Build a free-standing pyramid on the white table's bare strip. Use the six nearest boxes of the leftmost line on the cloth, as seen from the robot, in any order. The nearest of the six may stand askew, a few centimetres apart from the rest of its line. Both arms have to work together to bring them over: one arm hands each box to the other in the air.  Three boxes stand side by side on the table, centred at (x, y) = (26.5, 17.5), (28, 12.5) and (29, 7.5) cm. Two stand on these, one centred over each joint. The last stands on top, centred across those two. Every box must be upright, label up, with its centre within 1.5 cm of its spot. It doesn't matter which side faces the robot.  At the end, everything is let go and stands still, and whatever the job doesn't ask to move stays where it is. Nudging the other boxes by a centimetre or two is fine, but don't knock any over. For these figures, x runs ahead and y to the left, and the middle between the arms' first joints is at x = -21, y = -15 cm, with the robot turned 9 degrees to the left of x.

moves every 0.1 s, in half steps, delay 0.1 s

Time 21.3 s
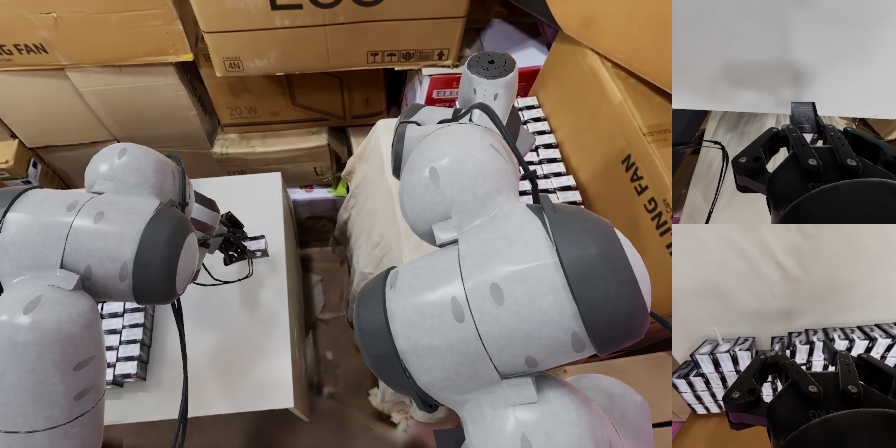C564 R575710375521598501496500600057e529589276 L448766363549587507485500599032e434612300

hold
R498512499 L500508500
R500524500 L500516500
R503546503 L500526500
R505558504 L500530503
R503558505500498500500 L500530503
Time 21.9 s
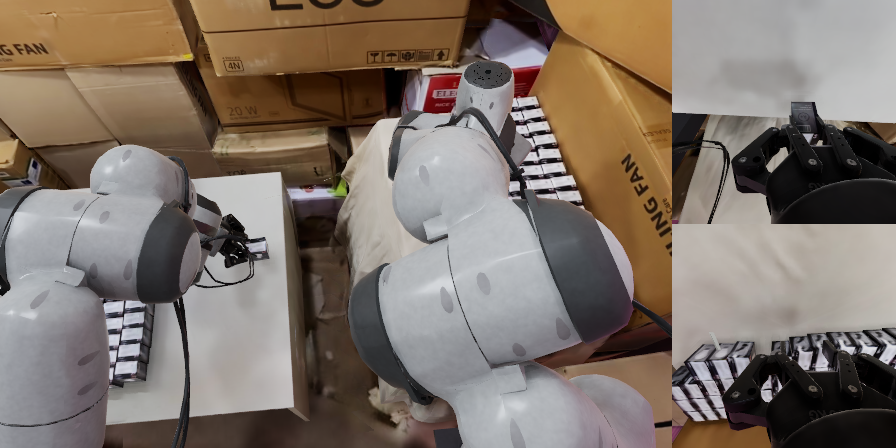C564 R575718374521598500497500600057e527592279 L448771362549587507485501599032e434615301

R502550507 L500528503
R508532506 L500522500
R515520504 L500518500
R517508504 L500512500e488508506
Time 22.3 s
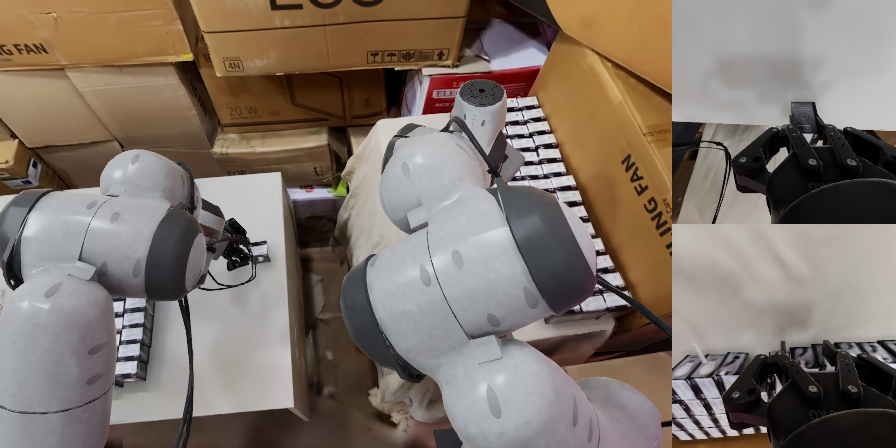C564 R577726375521598500496501600057e526596284 L448776362549587507485501599032e434619303

R519504505 L500506503e486504504
R519502505 L499502502501500498528
R517502504 L499500502500500500528
R509500502 L501502498500500500528
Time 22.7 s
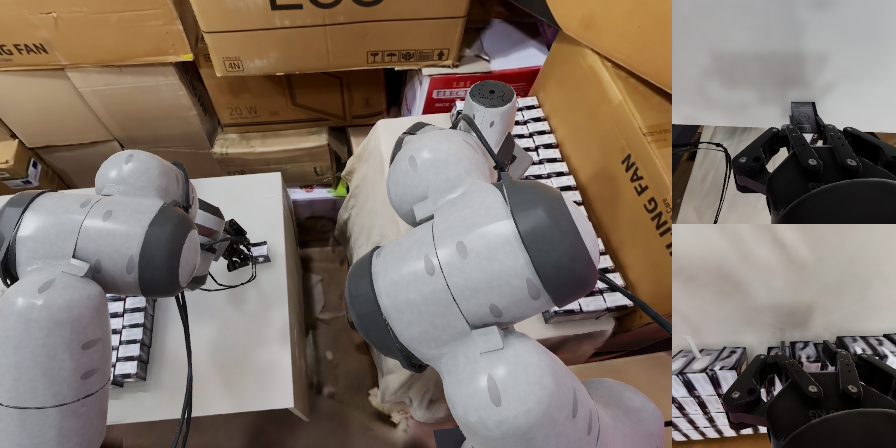C564 R581726375520598500496501600057e527597286 L447777363550586508485500599039e432620303

R506500502 L501500498500500500521
R504500501501500498460 L500500500500500500511
R504500501501500498460
R503500500501500498460
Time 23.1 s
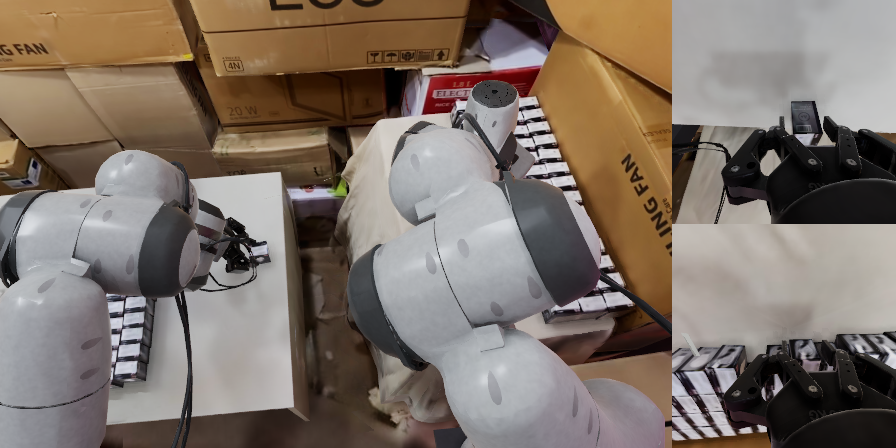C564 R581726375520598501496500600049e528597286 L448777363550586508485500599060e432620304

R503502500500500500460
R494500501500500500465
R489498501500500500468
R487498500500500500514
